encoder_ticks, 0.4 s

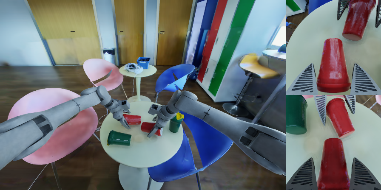R joints -6 -32 -55 -96 -1 -59 53, 586 -33 43, 25 37 -89, 94 -31 14, 119. L joints -2 38 59 -70 2 17 -59, 661 128 42, 27 -41 -87, -96 -5 -27, 119. Base. Camera 48 25 662, 84 0 -54, 0 -100 0
1978,1680,1425,961,2039,1379,2649,119,2026,2479,2722,1257,2068,2237,1382,119,0,0,2048

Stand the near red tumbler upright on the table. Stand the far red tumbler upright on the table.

1977,1683,1424,968,2038,1383,2647,119,2026,2474,2724,1265,2068,2233,1384,119,0,0,2048
